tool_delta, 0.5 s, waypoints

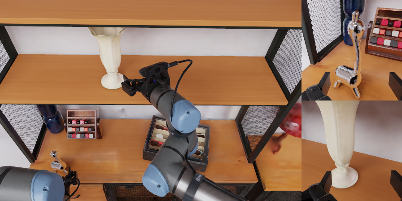R -41 551 624, -47 25 85, 88 0 48, 88. L -405 1045 490, -33 32 89, 93 -4 36, 88. Camera 1173, 1 74 67, 100 -2 0

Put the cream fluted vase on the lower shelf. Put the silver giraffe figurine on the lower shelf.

R513461598516500495500 L499500553500500499500
